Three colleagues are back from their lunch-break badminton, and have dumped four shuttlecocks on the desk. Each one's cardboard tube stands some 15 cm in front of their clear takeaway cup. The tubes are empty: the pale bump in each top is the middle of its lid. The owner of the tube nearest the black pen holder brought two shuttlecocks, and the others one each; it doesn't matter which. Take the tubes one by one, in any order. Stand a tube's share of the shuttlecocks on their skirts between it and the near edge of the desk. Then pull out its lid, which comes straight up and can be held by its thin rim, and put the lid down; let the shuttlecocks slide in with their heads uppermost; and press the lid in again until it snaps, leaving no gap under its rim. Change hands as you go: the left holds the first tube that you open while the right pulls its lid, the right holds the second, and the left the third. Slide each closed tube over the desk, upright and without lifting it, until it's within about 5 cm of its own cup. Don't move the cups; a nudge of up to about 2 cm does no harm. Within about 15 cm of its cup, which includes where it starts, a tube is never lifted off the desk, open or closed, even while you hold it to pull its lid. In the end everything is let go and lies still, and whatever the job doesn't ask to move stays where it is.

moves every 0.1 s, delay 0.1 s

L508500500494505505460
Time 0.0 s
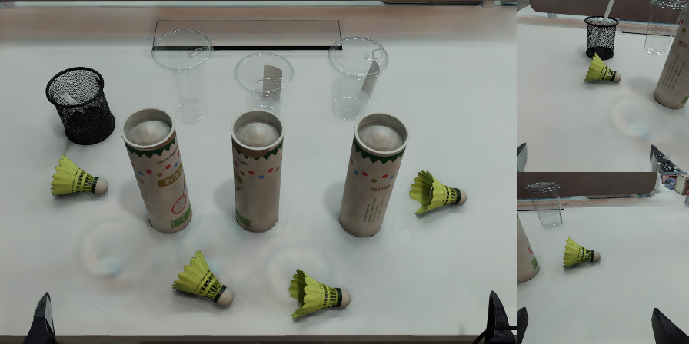C554 R576650313498524597600503502087 L430651314499532595600494503088

L516501500488510510460
L528499502482519520467
L534500503477525528486
L539502503476530535495
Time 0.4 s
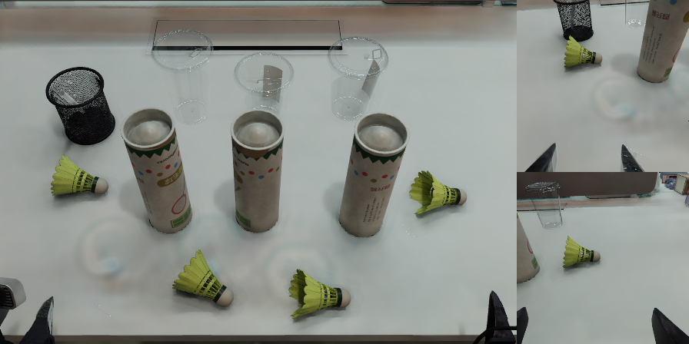C554 R576650313498524597600503502087 L437652313509550586599508485044

L539504503477532537500
L538505503479534539500
L537504503481536539500
L536505503483537540500
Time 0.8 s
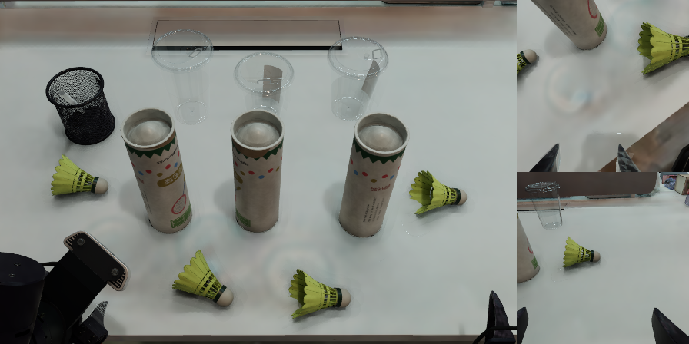C554 R576650313498524597600503502087 L450653313513576564576534445042

L536505502485538540500
L534505502487539540500
L534505503488540540500
L533506503490540541500
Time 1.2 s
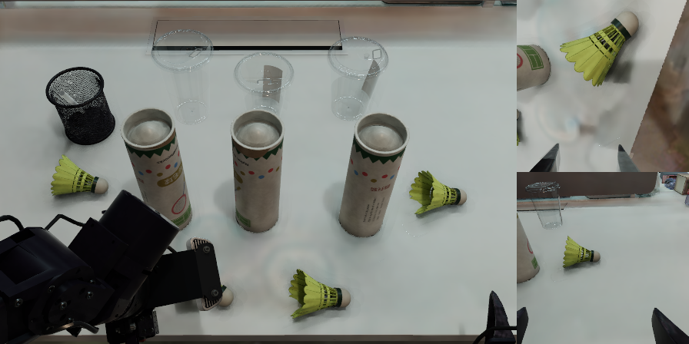C554 R576650313498524597600503502087 L462653315498590544520543412042

L533506503491540541500
L530507503492539540500
L527507504492537539500
L518509504494528531500
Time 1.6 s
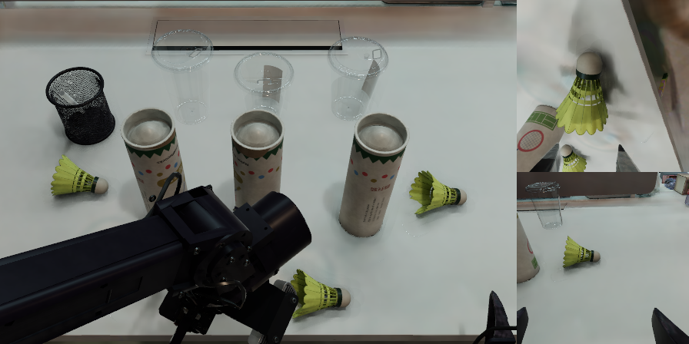C554 R576650313498524597600503502087 L478655320472587540449522417042

L509510503496521523500
L501504502498511513500
L497499502499504507500
L496496501500501503500
